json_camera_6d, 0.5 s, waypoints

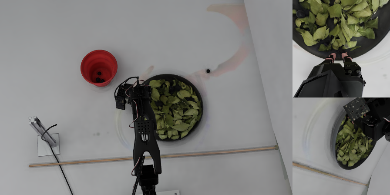R -29 15 1396, -4 18 98, -34 92 -19, 15. Camera 1358, 0 -34 -94
{"arm": {"position": [-0.029, 0.015, 1.396], "rotation": [0.940, 0.341, -0.021, -0.339, 0.922, -0.188], "gripper": 0.015}}

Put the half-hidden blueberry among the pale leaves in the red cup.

{"arm": {"position": [-0.024, 0.024, 1.414], "rotation": [0.960, 0.280, -0.013, -0.277, 0.941, -0.195], "gripper": 0.014}}
